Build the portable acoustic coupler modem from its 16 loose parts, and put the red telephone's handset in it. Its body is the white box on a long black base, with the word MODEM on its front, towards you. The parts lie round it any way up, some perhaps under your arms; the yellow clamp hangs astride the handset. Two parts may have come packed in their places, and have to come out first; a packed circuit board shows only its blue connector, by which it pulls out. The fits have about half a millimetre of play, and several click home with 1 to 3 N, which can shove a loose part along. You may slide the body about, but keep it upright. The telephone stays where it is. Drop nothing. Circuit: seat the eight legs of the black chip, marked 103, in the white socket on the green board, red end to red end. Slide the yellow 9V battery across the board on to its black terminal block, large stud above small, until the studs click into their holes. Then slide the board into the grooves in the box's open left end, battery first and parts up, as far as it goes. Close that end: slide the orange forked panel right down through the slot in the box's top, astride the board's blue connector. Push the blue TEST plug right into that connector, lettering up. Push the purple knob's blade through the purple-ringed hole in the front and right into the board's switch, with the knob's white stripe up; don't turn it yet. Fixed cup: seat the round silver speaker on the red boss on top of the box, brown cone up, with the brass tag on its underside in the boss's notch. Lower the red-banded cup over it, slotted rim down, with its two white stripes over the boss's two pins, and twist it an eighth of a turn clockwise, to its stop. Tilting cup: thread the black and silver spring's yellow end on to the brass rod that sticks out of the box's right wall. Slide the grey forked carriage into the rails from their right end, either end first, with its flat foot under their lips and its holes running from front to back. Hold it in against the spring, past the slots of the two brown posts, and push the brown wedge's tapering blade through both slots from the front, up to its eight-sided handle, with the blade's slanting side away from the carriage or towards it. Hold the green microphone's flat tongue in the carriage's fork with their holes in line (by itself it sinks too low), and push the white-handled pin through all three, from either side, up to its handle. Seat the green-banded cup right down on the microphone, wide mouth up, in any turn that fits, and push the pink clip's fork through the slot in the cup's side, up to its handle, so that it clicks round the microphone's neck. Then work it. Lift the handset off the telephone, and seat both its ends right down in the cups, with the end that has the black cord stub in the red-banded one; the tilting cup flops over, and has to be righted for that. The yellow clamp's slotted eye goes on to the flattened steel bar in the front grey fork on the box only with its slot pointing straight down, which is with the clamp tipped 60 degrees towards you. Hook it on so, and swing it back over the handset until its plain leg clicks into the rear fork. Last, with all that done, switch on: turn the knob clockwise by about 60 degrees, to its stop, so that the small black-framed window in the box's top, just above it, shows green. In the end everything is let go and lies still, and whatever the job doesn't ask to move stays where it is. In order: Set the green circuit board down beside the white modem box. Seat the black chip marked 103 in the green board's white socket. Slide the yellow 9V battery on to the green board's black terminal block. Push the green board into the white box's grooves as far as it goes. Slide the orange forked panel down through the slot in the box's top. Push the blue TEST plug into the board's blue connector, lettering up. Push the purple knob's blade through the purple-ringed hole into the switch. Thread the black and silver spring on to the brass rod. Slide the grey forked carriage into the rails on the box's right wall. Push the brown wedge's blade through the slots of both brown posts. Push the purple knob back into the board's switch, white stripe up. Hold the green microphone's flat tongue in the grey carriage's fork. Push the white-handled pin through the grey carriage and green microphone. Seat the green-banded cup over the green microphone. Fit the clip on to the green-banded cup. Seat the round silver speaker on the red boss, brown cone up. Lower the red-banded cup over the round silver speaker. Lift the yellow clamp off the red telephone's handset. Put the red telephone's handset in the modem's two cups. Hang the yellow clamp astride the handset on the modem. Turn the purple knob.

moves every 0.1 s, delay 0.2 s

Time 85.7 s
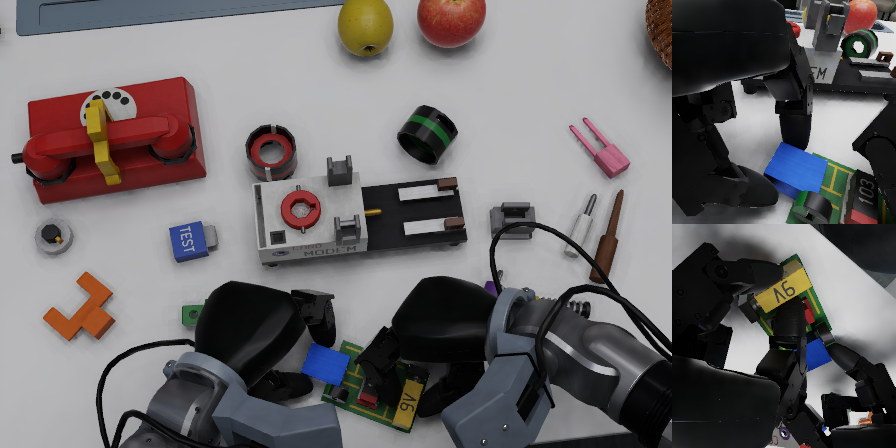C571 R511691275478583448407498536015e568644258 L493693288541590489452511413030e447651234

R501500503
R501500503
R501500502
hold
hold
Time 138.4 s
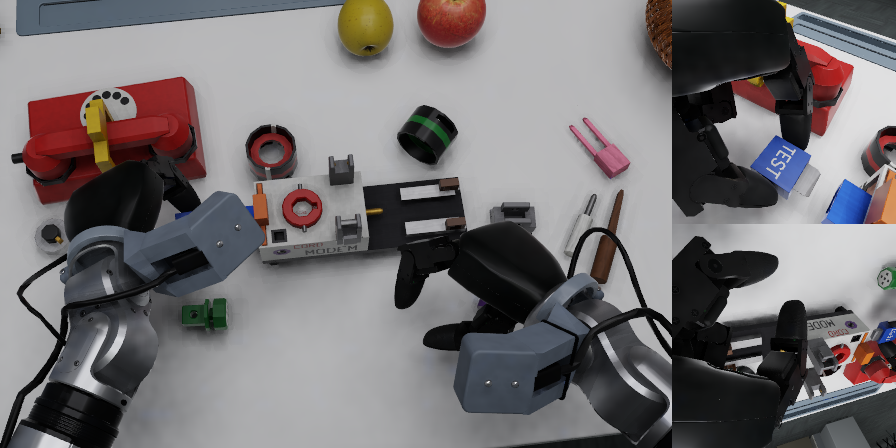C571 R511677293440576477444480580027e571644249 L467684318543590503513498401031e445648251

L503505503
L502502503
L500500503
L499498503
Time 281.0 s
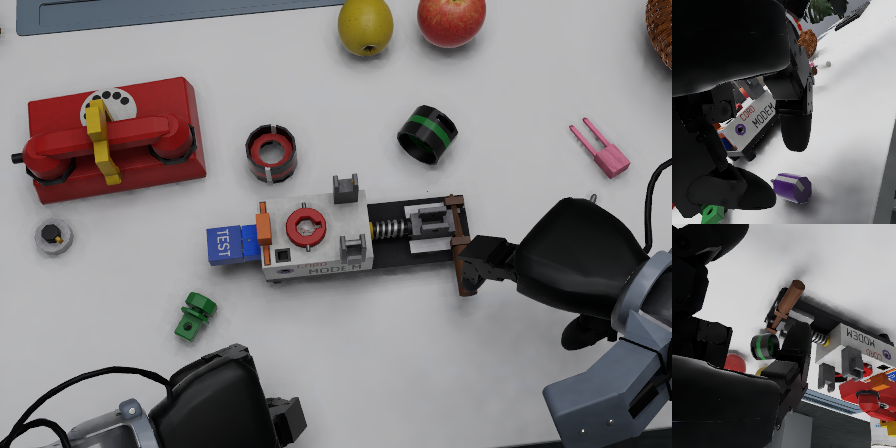C571 R532673292481598491415489552076e583622254 L476688275497594535400500492033e428628241

L500510502500501501500
L499512502
L498510502
L499507502500501500500
L499507503
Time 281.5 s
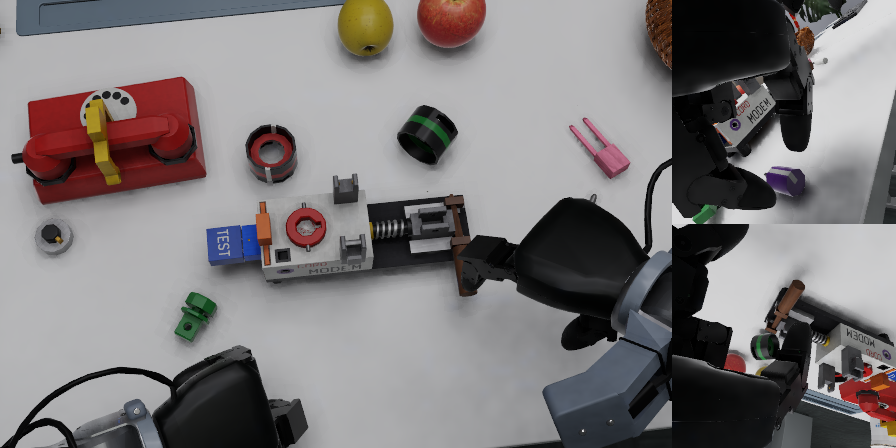C571 R532673292481598491415489552076e583622254 L476691275497594534400499492033e428630241

L499507503
L500508503
L500507502
L500504502
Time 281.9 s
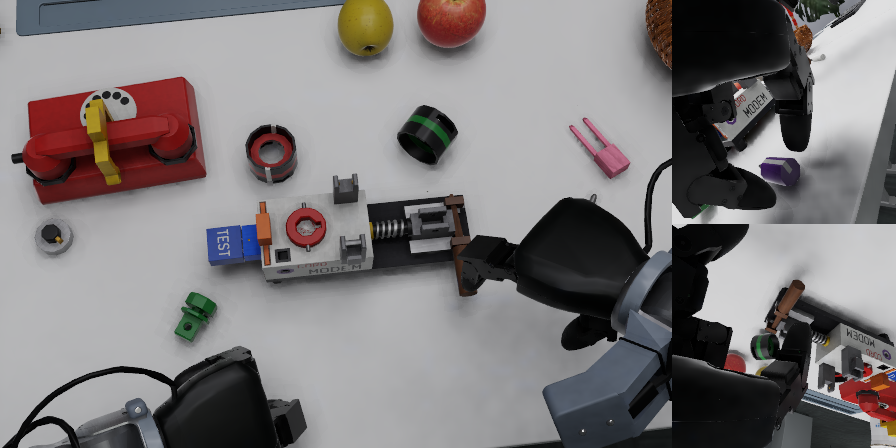C571 R532673292481598491415489552076e583622254 L476694275497594534400500493033e429631241

L499502502
hold
hold
hold
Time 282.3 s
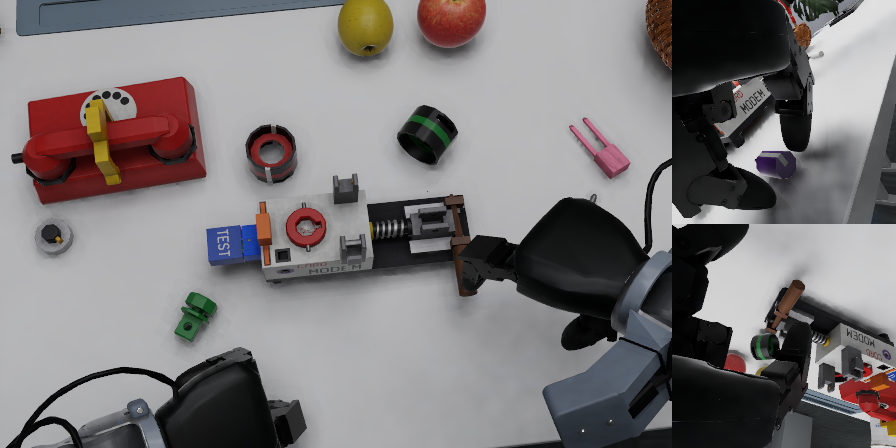C571 R532673292481598491415489552076e583622254 L476695275497594534400499493033e429632242

hold
hold
L500500501500500500472
L500500500500500500472
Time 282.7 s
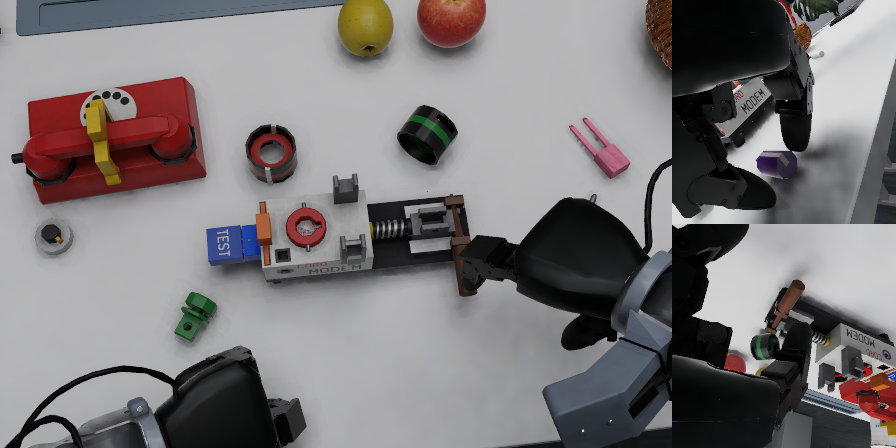C571 R532673292481598491415489552076e583622254 L476695276497594535400500493033e430632242

L500500500500500500479
L500500500500500500491
L500500500500500500491
L501500500500500500491
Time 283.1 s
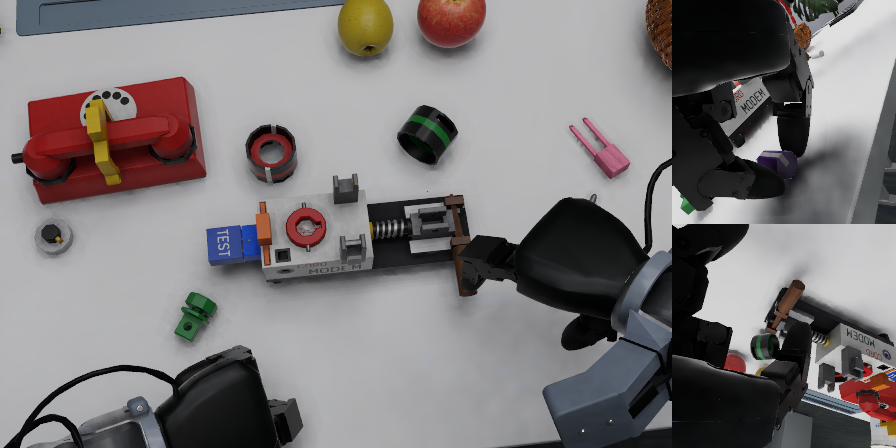C571 R532673292481598491415489552076e583622254 L476695276497594535400499493018e430632242

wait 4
R492495509494503501500 L500498500
R485490519487506502500 L500497500
R480487525481509503500 L500495500
R482489524479510502500 L500495501
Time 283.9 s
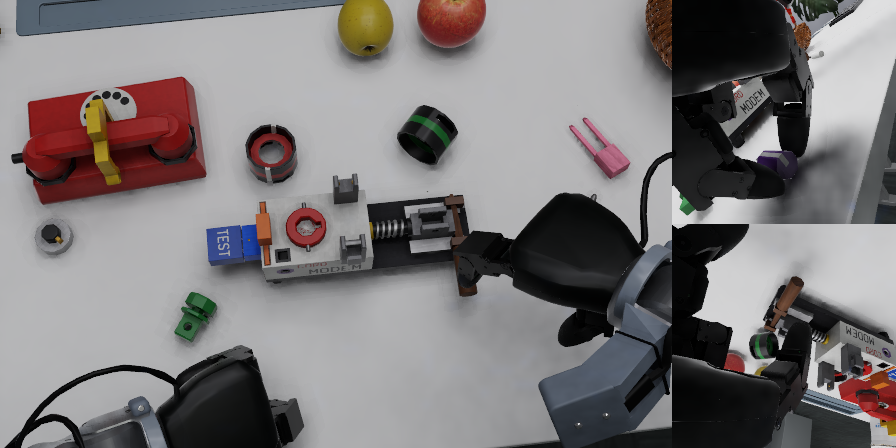C571 R529671295480597487416490553077e581623257 L476694276497594535400499494018e429632242

R482490523478510502500 L500495501
R482489524479510502500 L500495501
R482489525479510502500 L500494501
R483489526479511502500 L500494502500498499490
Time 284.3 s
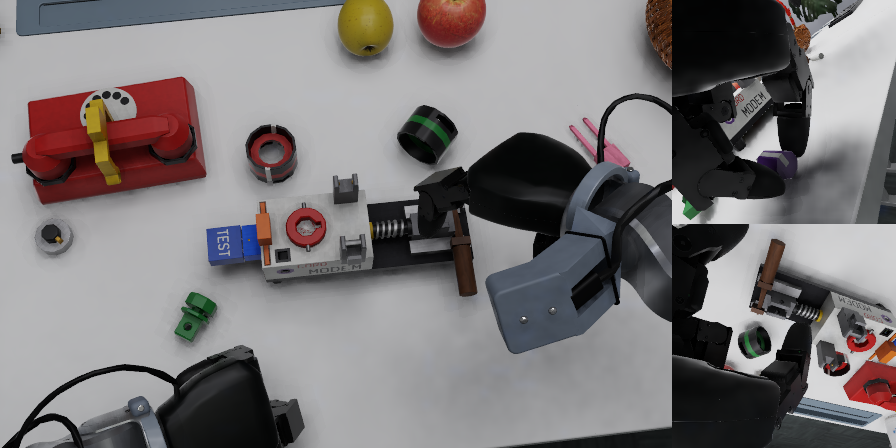C571 R521665303475591466422502562077e575628267 L476693276497594535400499494018e429631242

R491493517485508501500 L501493503
R499497508492505500500 L502492504
R502499502 L505489509500498500490
R500497502 L508486514500497500490
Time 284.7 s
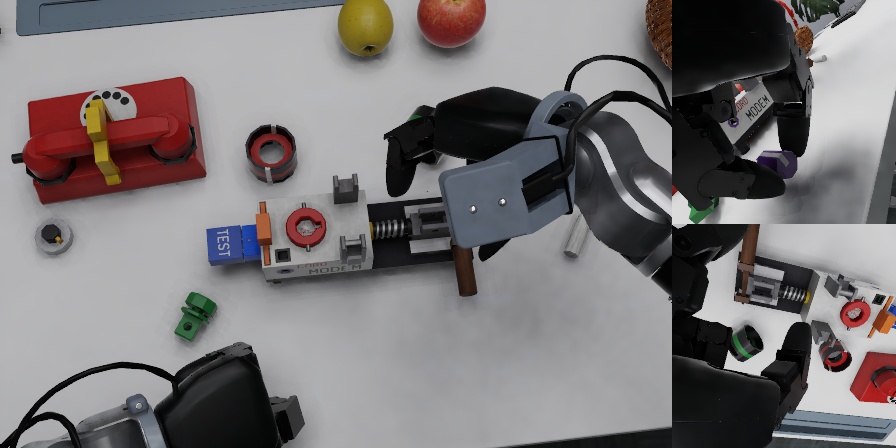C571 R516663309471583452427513567077e569629275 L476691276497594535400499493018e429630242

R500497502 L515483522500497499490
R499497502 L519482526499496498490
R500498502 L515487519499497498490
R500498501 L511491517499497499490
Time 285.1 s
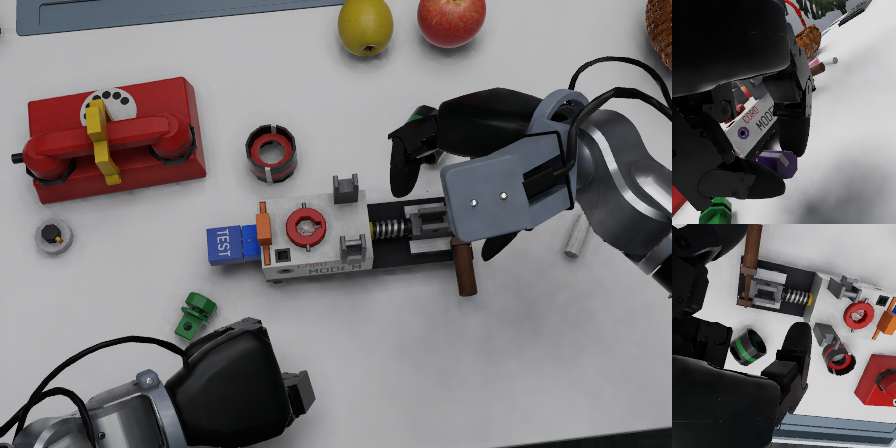C571 R516663309471583452427514567077e569629275 L480686283496594535401499490018e429631245

L511494519499497499490
L512494522500497499490
L508496519500497499490
L506496516500497500490
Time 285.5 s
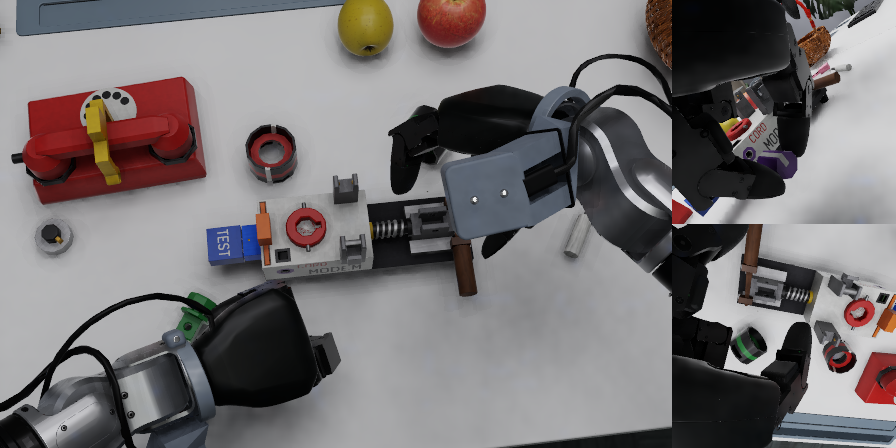C571 R516662310471583452428514568077e568628275 L485684289496594534401500488018e432633250

L505496514
L504496510
L501499509
L500501508501498499490
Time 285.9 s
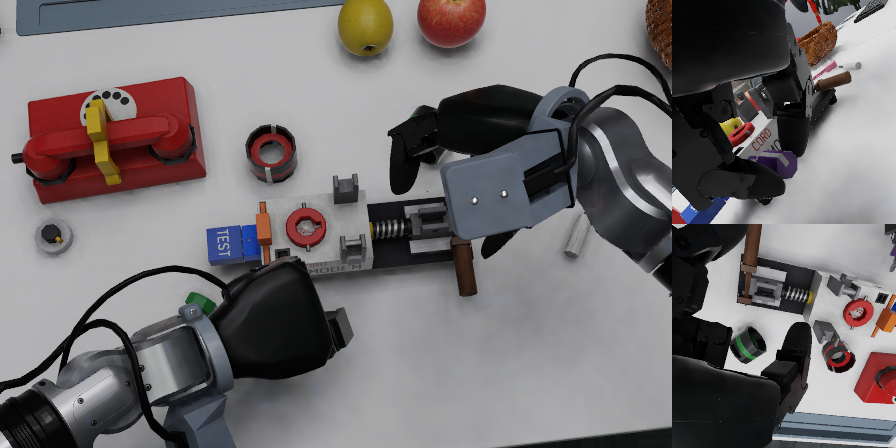C571 R516662310471583452427513568077e569628275 L487684293495594533401499486018e433635253

L500503509
L501503508
L500504508
L500501507
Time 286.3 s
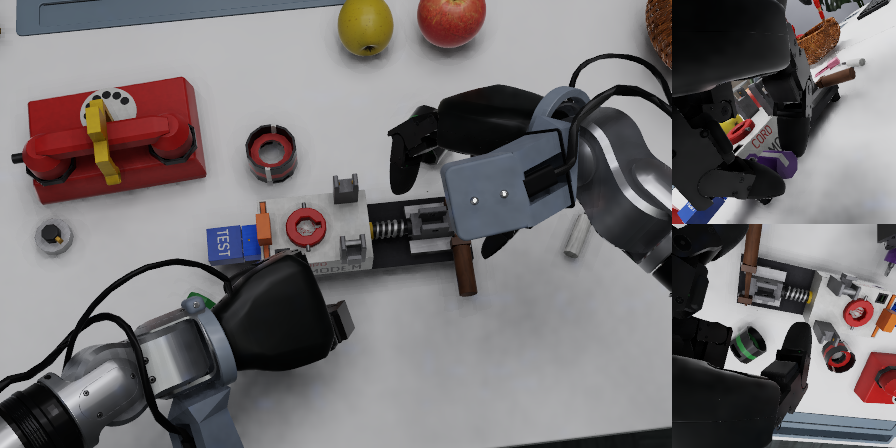C571 R516662310471583452428513568077e569628275 L487686294495594533401500484018e434636254

L500499506
L501497504
L501497504
L501497504
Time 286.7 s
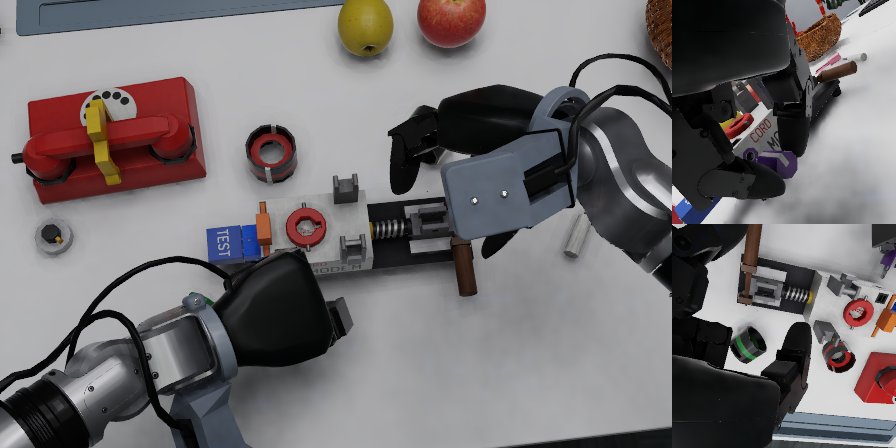C571 R516662310471583452428513568077e569628275 L486687295494594533401499484018e435636254

L501497504
L501497503
L500497503
L500498502
hold
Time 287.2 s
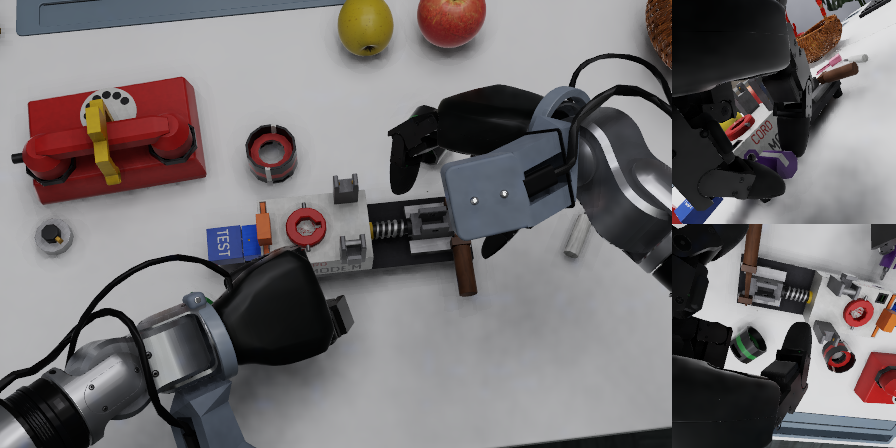C571 R516662310471583452428513568077e569628275 L487686296495594534401500484018e435636255

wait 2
L500500501
L500500503500499499490
L500500504
L500500504
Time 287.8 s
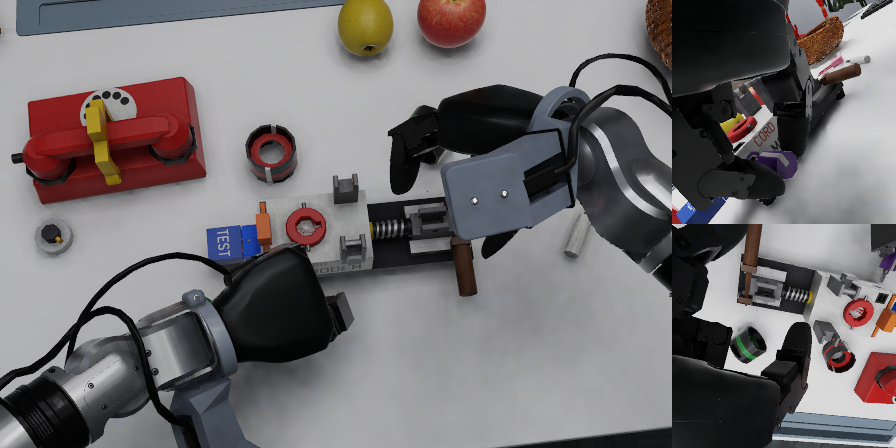C571 R516662310471583452428513568077e569628275 L487686296495594534401501484018e435636255

L500500504
L500500504
L500501504
L500500503
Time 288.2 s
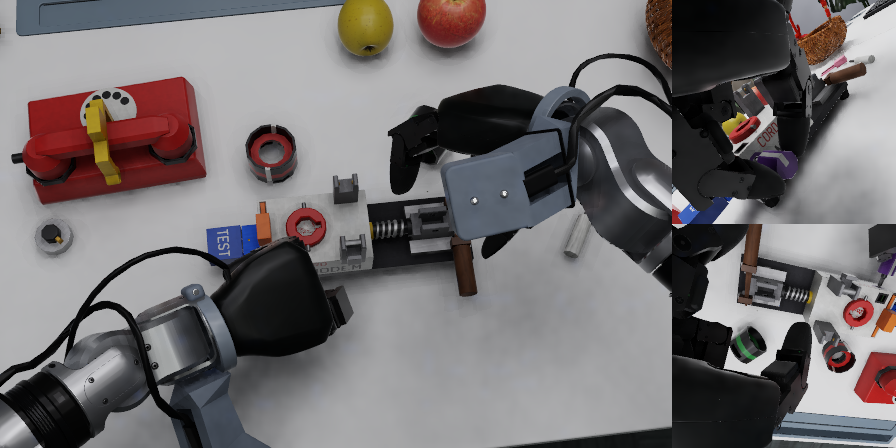C571 R516662310471583452428513568077e569628275 L487686298495594535401501484018e435636255

L500500503
L500500503
L500500503
hold
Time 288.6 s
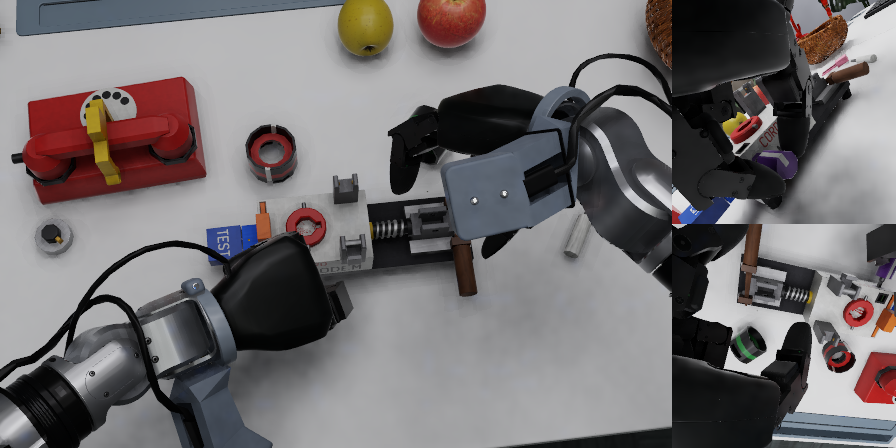C571 R516662310471583452428513568077e569628275 L486686299495594534401501484018e436636256

hold
hold
L500500503500499500509
L500500506
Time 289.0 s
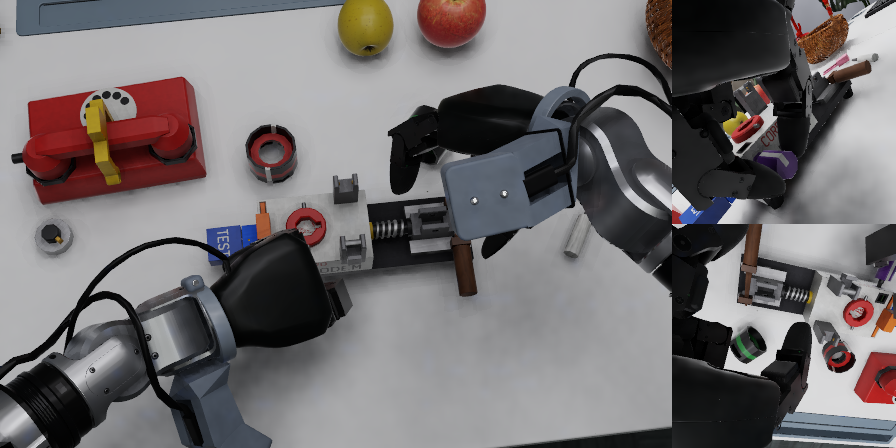C571 R516662310471583452428513568077e569628275 L486686299495594534401501484018e436636257

L499500506
L499500505501499500500
L499499504
L500499504
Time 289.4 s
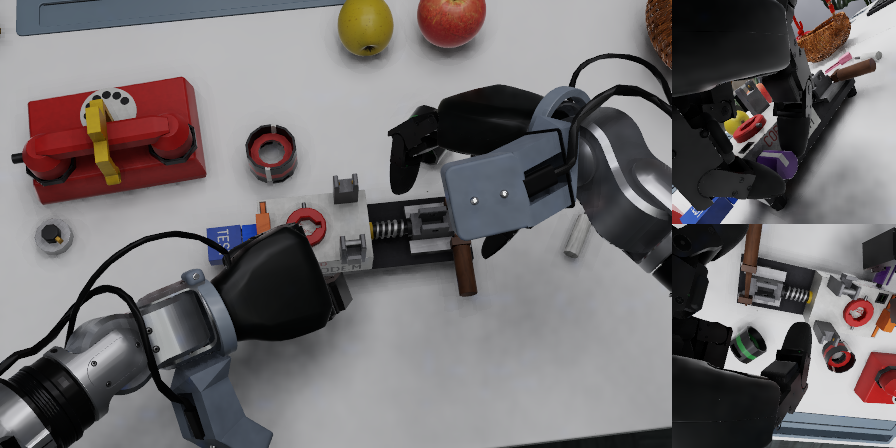C571 R516662310471583452428513568077e569628275 L486686301495594534401501483018e436636257

L499499504
L499499505
L499499505
L499499504
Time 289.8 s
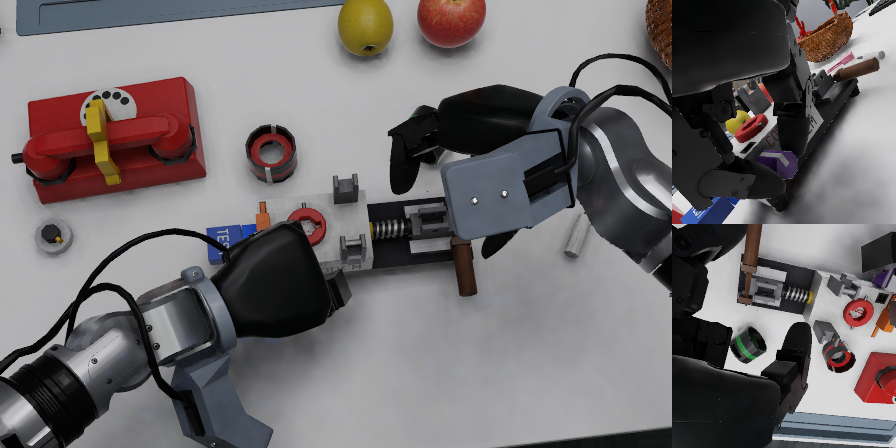C571 R516662310471583452428513568077e569628275 L486686301495594535401501483018e437636258

L499499503
L499499503
L499499503
L499499503
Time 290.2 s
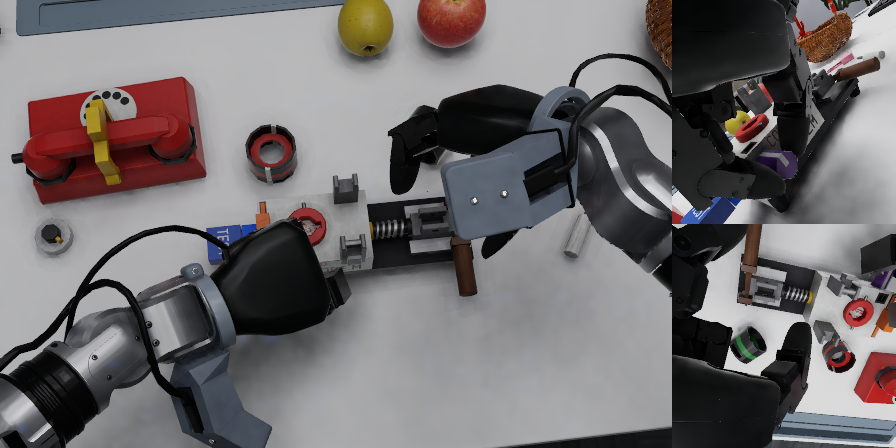C571 R516662310471583452428513568077e569628275 L486686302495594534401501483018e437636258

L499499503
L499499502
L499499502
L500498502
L499499502
L499499502
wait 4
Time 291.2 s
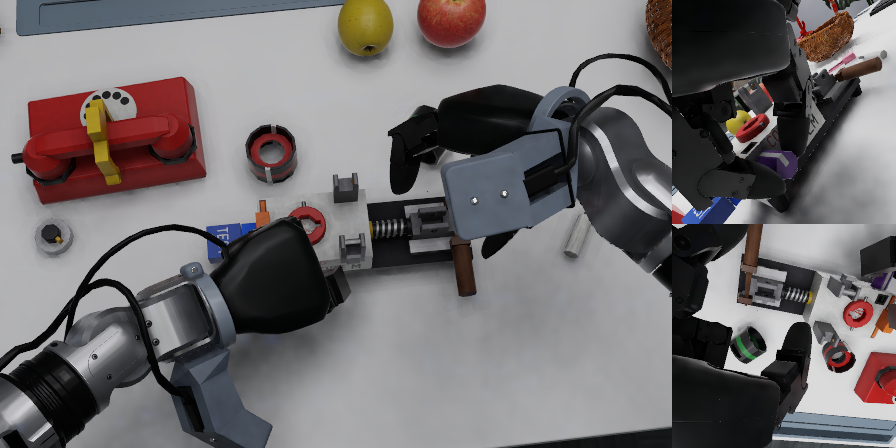C571 R516662310471583452428513568077e569628275 L486686302495594535402501483018e437636258

hold
L500500500500500499522
L500500499499500499522
L501501498499500499517
L502504492497502500512
L502497491497501500509
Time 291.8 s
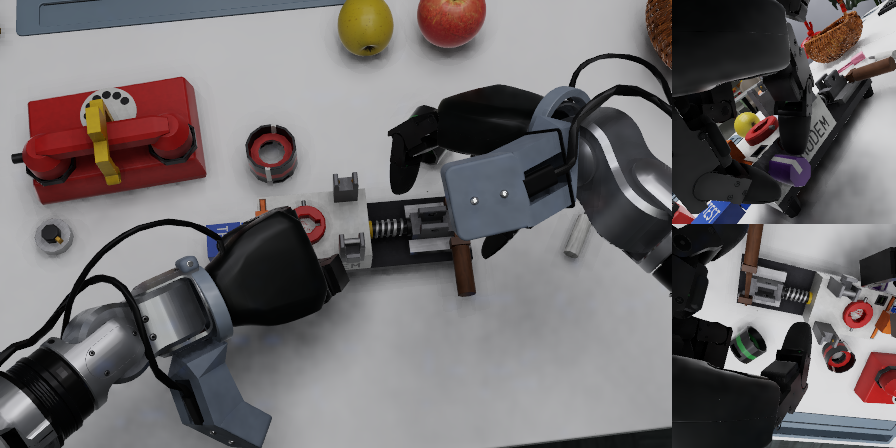C571 R516662310471583452428513568077e569628275 L486685304495593537402502481028e436636258

L502490491498501500507
L499485492497506501506
L498484493495511502505
L490490492494514504505
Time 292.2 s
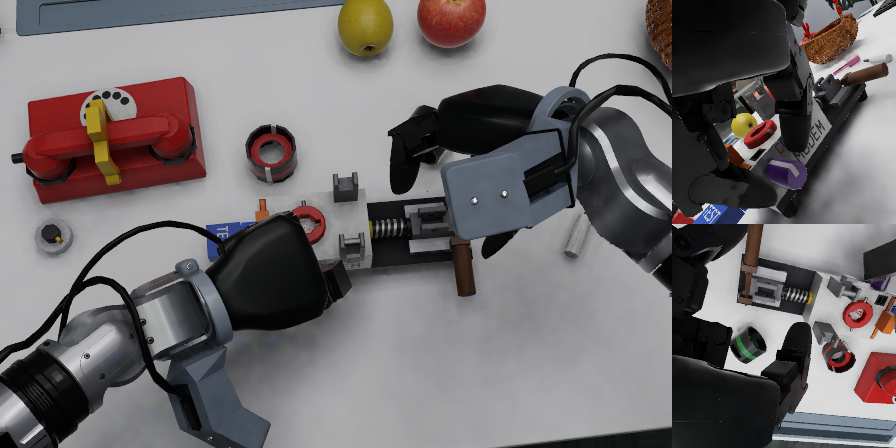C571 R516662310471583452428513568077e569628275 L486682302495594535401501483031e435634258

L485496491493514503505
L476503489493513504505
L471505489493513503505
L466507488494513504505
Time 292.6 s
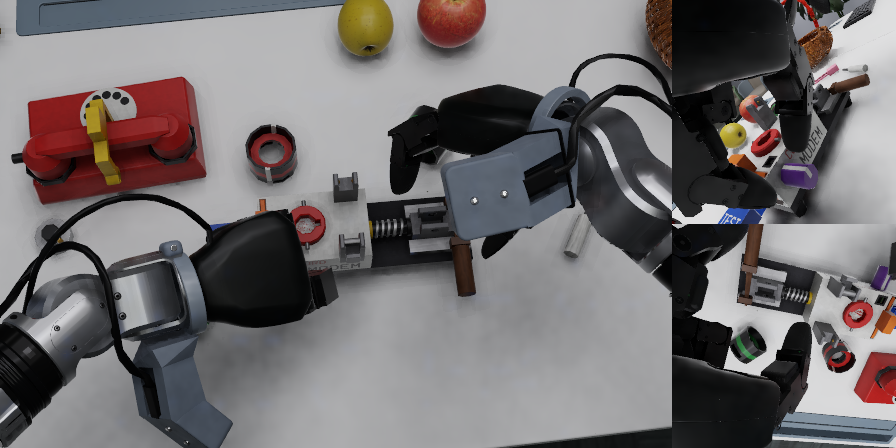C571 R516662310471583452428513568077e569628275 L481679300497595530400497500032e433629260

L466508489495513504505
L475506492496509504500
L478507493496508504500
L480507494496508503500
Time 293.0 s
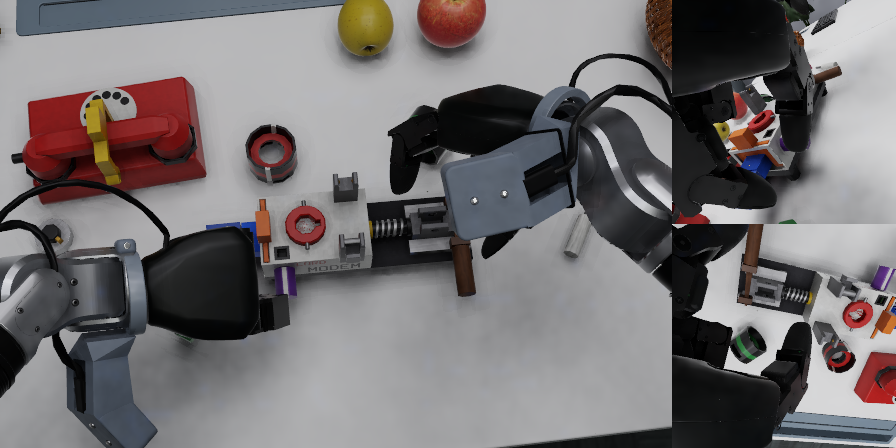C571 R516662310471583452428513568077e569628275 L471680296498597526401494515032e432625261

L479508495496508504500
L484506496497505503500
L489508497497505503500
L492509499497505503500
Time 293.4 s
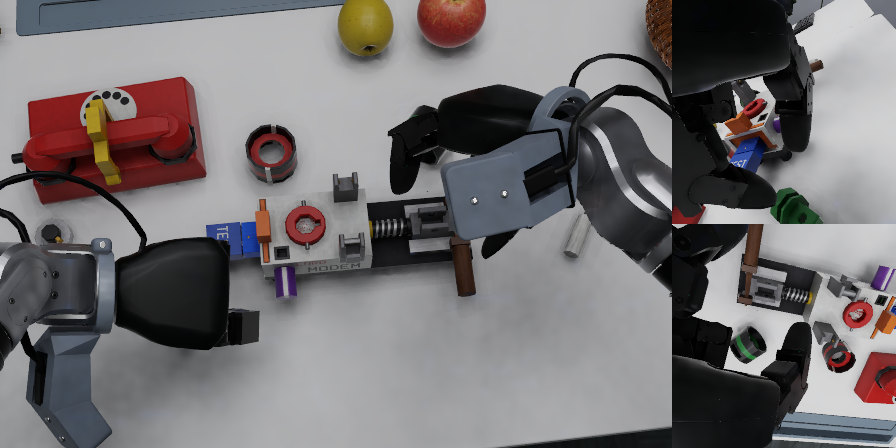C571 R516662310471583452428513568077e569628275 L465682294498597522403493525032e433624262

L492510500497506503500
L492510499497505503500
L492510498497505503500
L492510499498505503500
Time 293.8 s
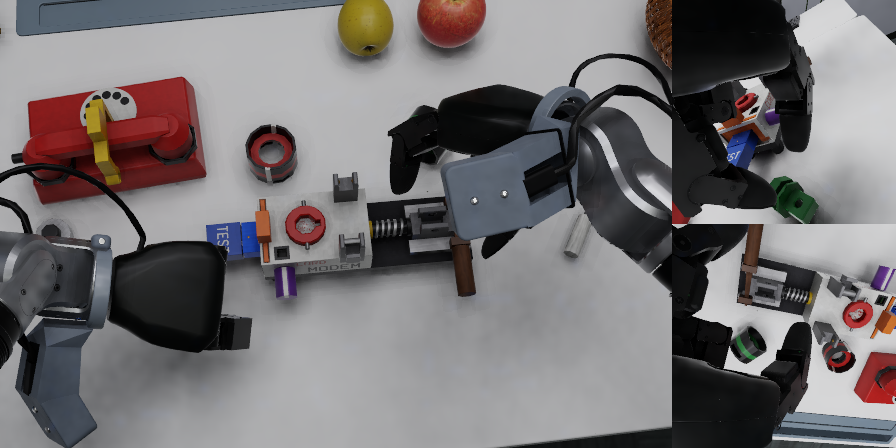C571 R516662310471583452428513568077e569628275 L464684294498598520405492531032e434625264

L493508499498504503500
L494505500499502503500
L495503500
L496502500
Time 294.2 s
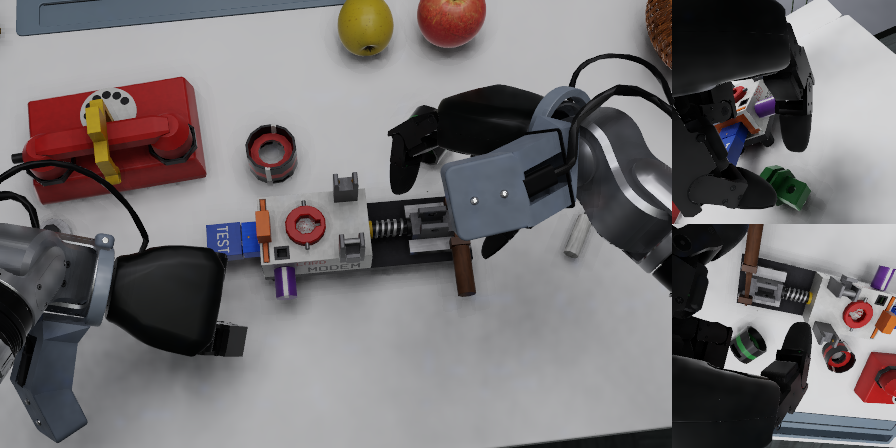C571 R516662310471583452428513568077e569628275 L463687294498598519407491536032e436625266

L497501500
L497501500
L498501500
hold
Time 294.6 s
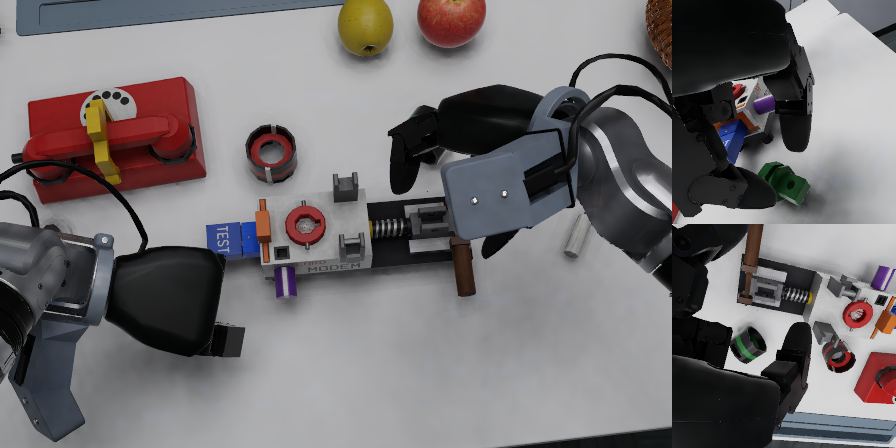C571 R516662310471583452428513568077e569628275 L463687294497598519407490536032e436625266

hold
hold
L499505500
L499510501
L499512501
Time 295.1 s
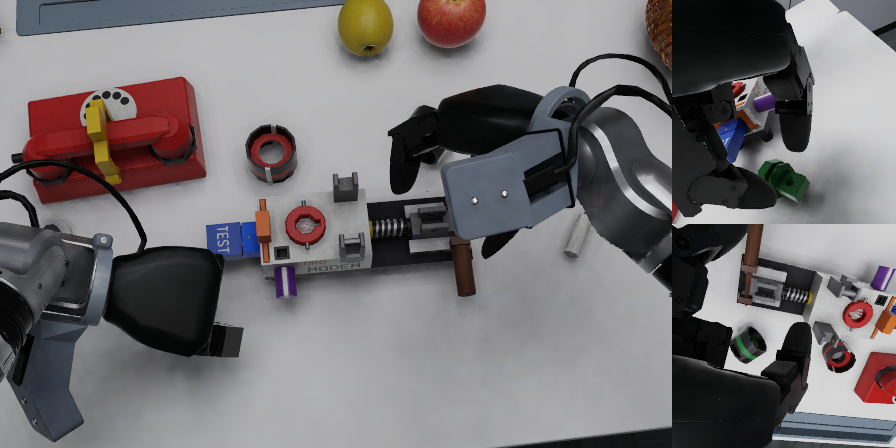C571 R516662310471583452428513568077e569628275 L462687294496598518407490536032e436626266

L498511500
L498508498
L499508499
L499509499
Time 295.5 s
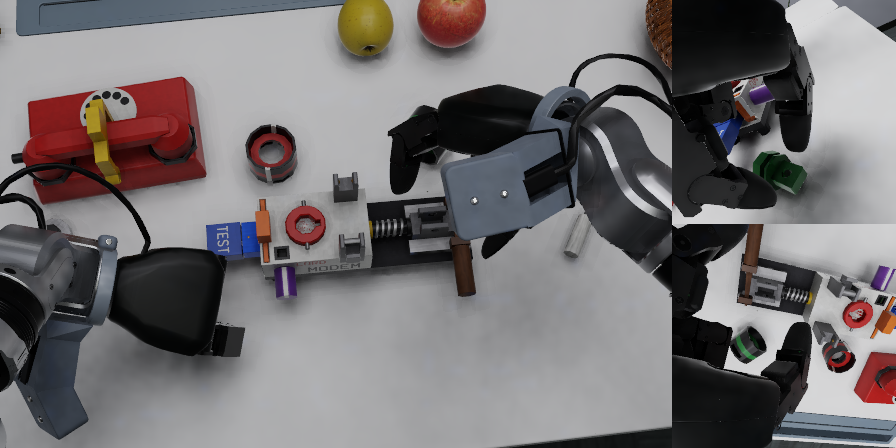C571 R516662310471583452428513568077e569628275 L462691295496598519407490536032e438628267

L499510499
L498509498e504500504
L498506498e503498504
L499503497
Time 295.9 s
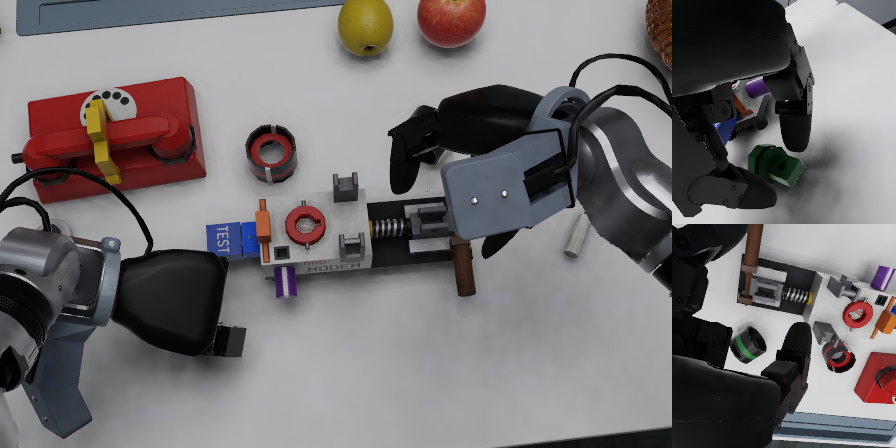C571 R516662310471583452428513568077e569628275 L462693295496598519408489536032e439628268

L500501498
hold
L500500500499500500472
L500500500499500500472
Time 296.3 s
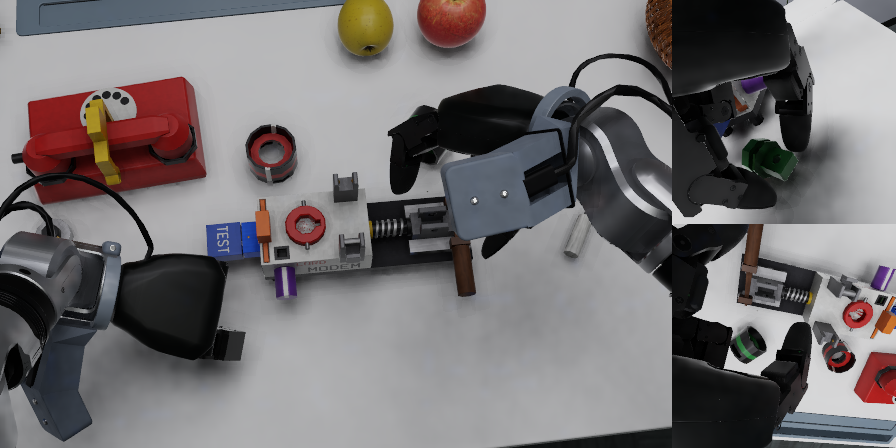C571 R516662310471583452428513568077e569628275 L462694295496598518407489536032e439628269

L499500500499500500480
L500500499500500500491
L500500499500500500491
L500500500500500500491
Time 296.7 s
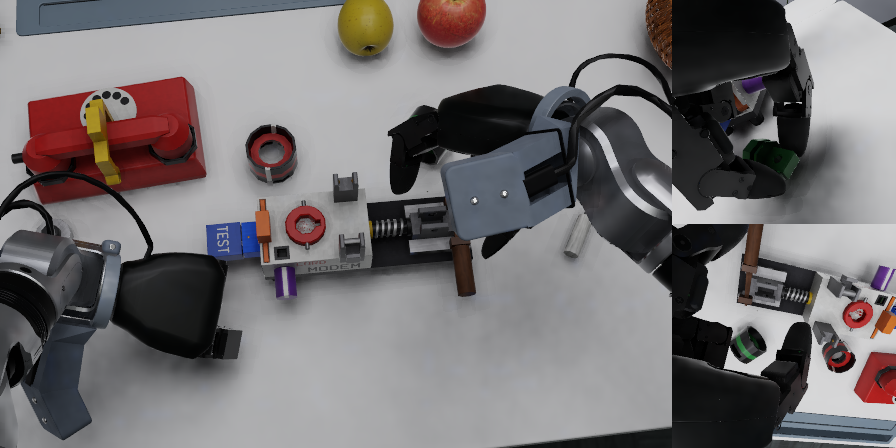C571 R516662310471583452428513568077e569628275 L462694295496598518407490536017e440628269

hold
hold
hold
hold
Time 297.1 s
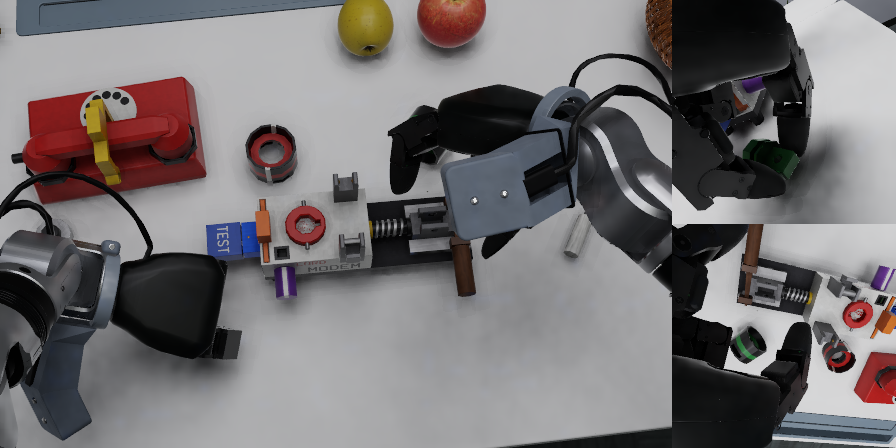C571 R516662310471583452428513568077e568628275 L462694295496598518407490536017e439628269

R489491498494496503465 L503492499501500499490
R478483496488493506465 L505483499502499498490
R475480496485492508474 L516474499505497494490
R479483496486493507488 L526470500507497491490
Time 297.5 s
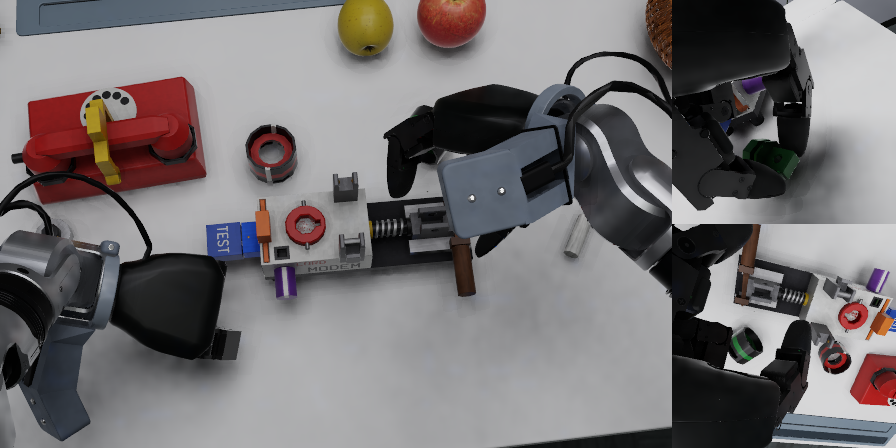C571 R513659309471580447424515563057e567628277 L462692294496598519407489536017e438627268

R484486497488494506500 L530470500507497489490
R486488496488494506500 L533471499507497490490
R487489496488494506500 L534471499507496490490
R488490496489494506500 L534472499506497491490
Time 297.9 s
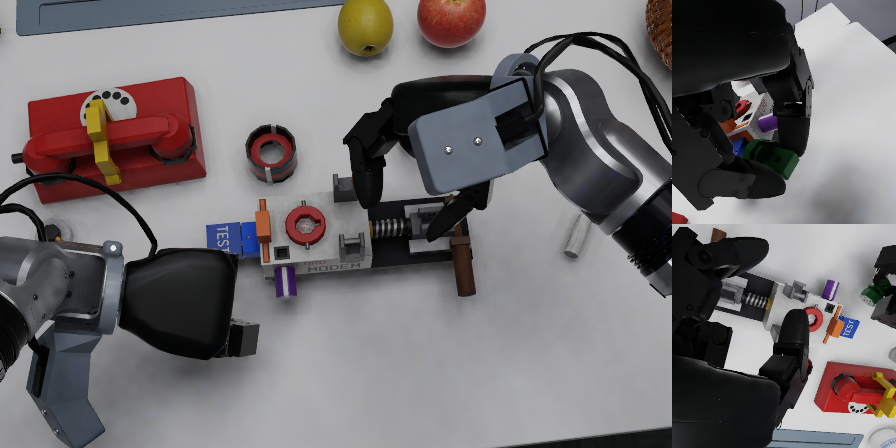C571 R506654307471568433418519554046e561628281 L470683294503597526405495532017e434623264

R490492496489493506500 L535471499506497491490
R492495495488493506500 L535471498506497491490
R493496495489493506500 L533472498506497491490
R495498494489493506500 L533472497505497492490
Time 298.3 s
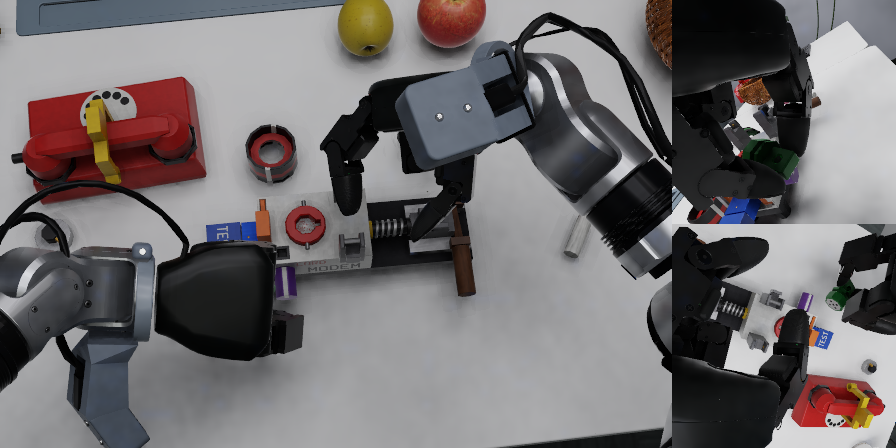C571 R503651305473556422413522545046e556628283 L481674294511594533404501529017e432622262

R495500493490493506500 L531474497505497493490
R496501492491494506500 L529476497504497493490
R497500494493496505500 L523481497504498494490
R498500496496497503500 L519485496503498494490
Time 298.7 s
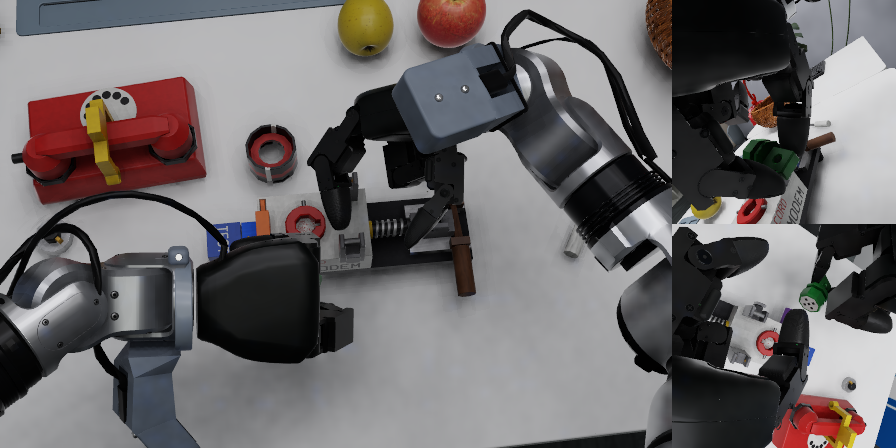C571 R502651302476544413409522536046e553629284 L491666293516591539404506526017e432622262

R498499498498498501500 L516489495503498494490
R498499498 L515490496503498494490
R498499499 L513491497504498495490
R498499499 L511492497504498496490
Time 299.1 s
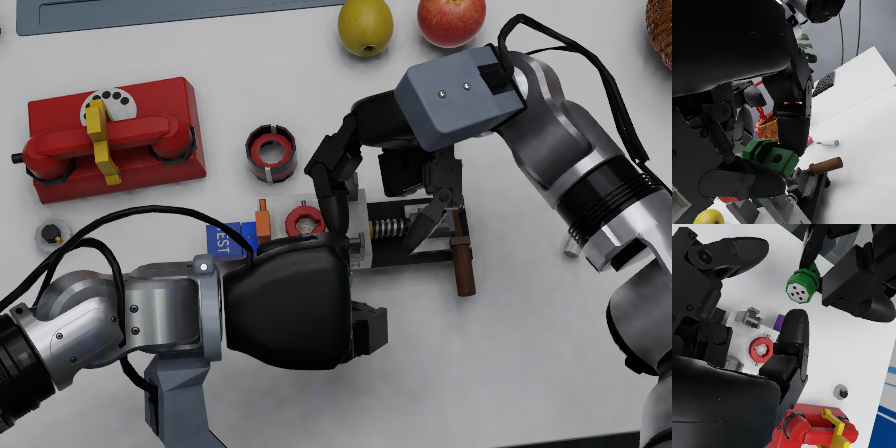C571 R502651302477541412408521534046e552630284 L496663292520589542403510524017e432623262

R498499499 L509493497503499497490
L509494497503499497490
L509494497503499497490
L507494498503499497490
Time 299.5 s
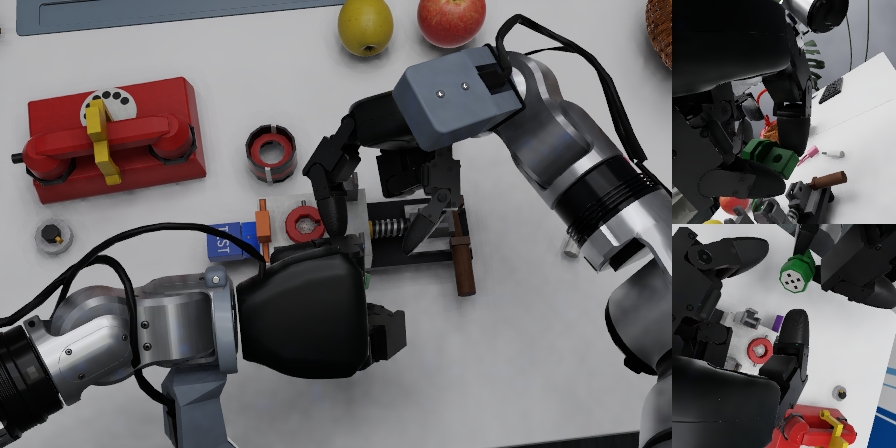C571 R502651301477540411408521533046e551630285 L500661291522586545403512522017e432624261

L505495499502500498490
L503497499
L502498499
L502498499
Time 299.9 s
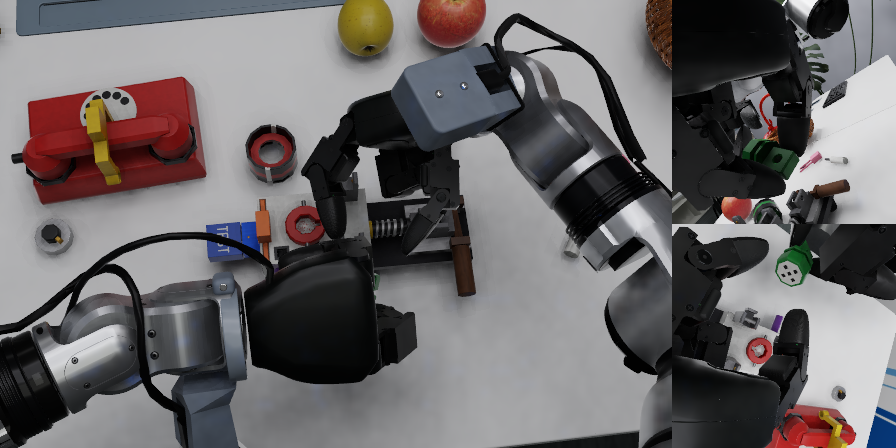C571 R502651301477540411408521533046e551630285 L501660291523586547403513522017e433625261

L502498499
L501498499
hold
hold
hold
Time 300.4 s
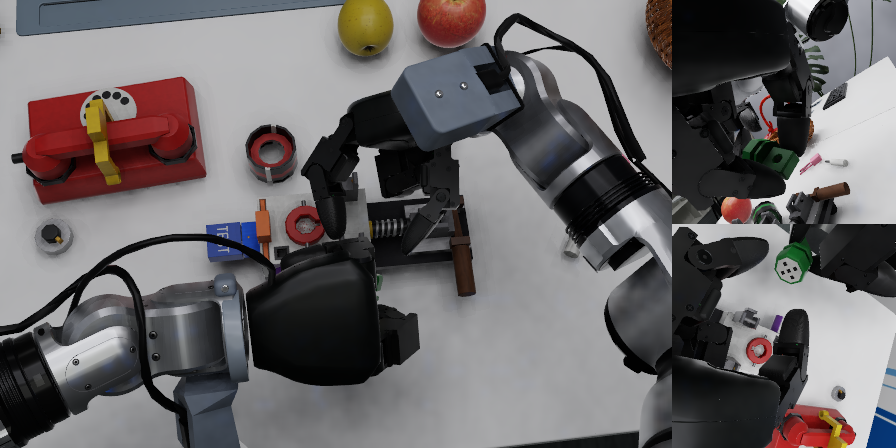C571 R502651301477540411408521533046e551630285 L501660291523585547404514523017e433625261

hold
R499502495499501501500
R498504490
R499504491
R499504492
